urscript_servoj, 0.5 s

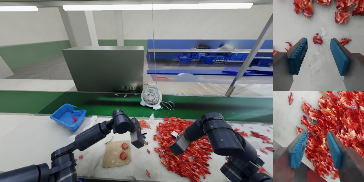R joints 148 -83 36 115 55 -119 -136, 422 -214 123, 21 16 -97, 62 -78 0, 30. L joints -127 -112 148 -70 -31 78 17, 502 -62 48, 6 -50 -86, -99 -13 1, 34. Torso joints 556. Base. Camera 143 -3 669, 85 0 -53, 0 -100 0
servoj([2.5822, -1.4535, 0.6213, 2.0112, 0.9548, -2.0701, -2.3673]) # right
rq_move(171) # right
servoj([-2.2142, -1.9593, 2.5836, -1.2253, -0.5326, 1.3630, 0.2967]) # left
rq_move(159) # left
set_torso([0.556])
set_base([0.000, 0.000, 0.0000])

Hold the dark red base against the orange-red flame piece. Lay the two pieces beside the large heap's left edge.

rq_move(174) # right
servoj([-2.1984, -1.7714, 2.4893, -1.6829, -0.6059, 1.6661, 0.2312]) # left
rq_move(163) # left
